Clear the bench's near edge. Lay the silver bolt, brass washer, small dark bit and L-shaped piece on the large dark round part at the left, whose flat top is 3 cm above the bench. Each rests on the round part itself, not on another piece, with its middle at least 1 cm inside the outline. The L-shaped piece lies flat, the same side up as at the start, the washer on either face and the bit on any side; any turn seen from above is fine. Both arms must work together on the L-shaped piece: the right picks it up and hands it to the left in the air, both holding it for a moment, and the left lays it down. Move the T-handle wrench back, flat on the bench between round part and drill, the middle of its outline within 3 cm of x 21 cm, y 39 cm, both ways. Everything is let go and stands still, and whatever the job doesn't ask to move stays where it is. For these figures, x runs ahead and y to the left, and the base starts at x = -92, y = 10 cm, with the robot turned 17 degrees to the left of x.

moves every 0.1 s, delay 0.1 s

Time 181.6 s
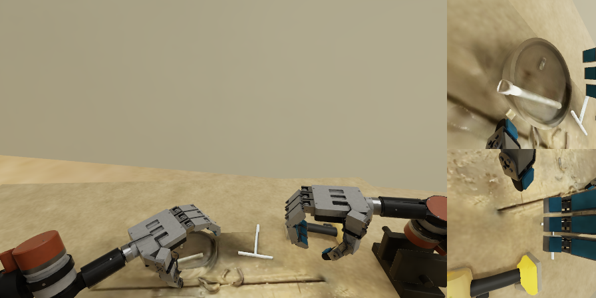C521 R558607354500600500565500424030e642605295 L473629363506597522531477592140e359599300 E500521

L501500502
L501500502
L500500502
L500499502
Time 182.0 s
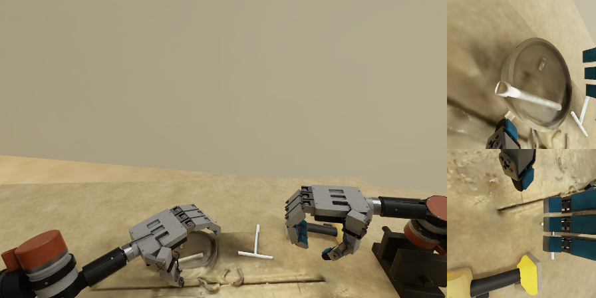C521 R558607354500600500565500424030e642605295 L473629364506597522531477592140e360599300 E500521

hold
hold
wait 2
L500500501
hold
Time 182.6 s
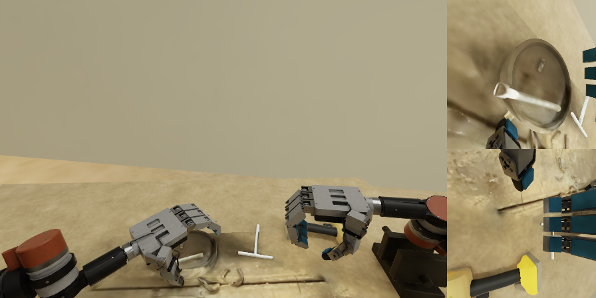C521 R558607354500600500565500424030e642605295 L473629365506597522531477592140e360599300 E500521

hold
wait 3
L500500501
L500500501
hold
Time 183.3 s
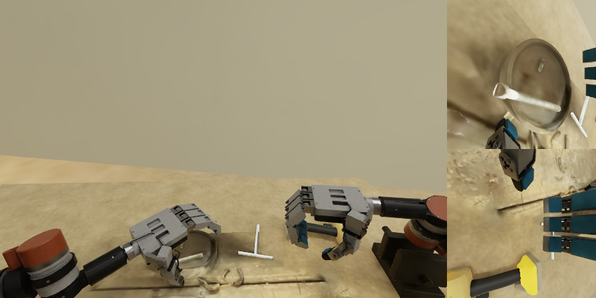C521 R558607354500600500565500424030e642605295 L473629365506597522531477592140e360599300 E500521

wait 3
L500499501
L500499502
L500500501
hold
hold
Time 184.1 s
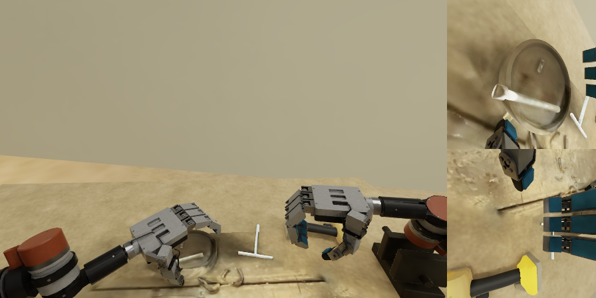C521 R558607354500600500565500424030e642605295 L473629365506597522531477592140e360599301 E500521

hold
L500499500
L500498500
L500498501
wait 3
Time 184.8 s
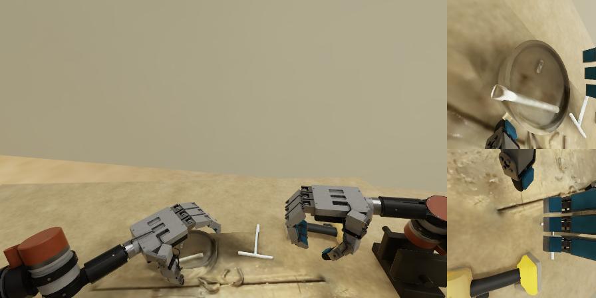C521 R558607354500600500565500424030e642605295 L473629366506597522531477592141e360598301 E500521

L500499500
L500497500
L500498500
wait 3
L500499501
L501497502
L501498501
